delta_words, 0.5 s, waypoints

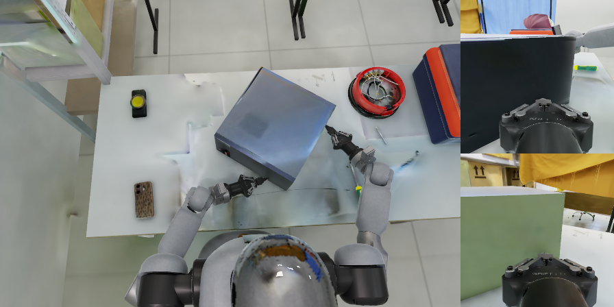R 400 1178 513, -51 28 82, 85 0 53, 0. L 138 1181 280, 91 25 34, 35 -1 -94, 0. Camera 1228, -1 95 31, 100 1 0

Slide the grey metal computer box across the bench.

R left 9 up 17 away 14 tipnear 1 cw 1 L right 5 up 21 away 10 ccw 1
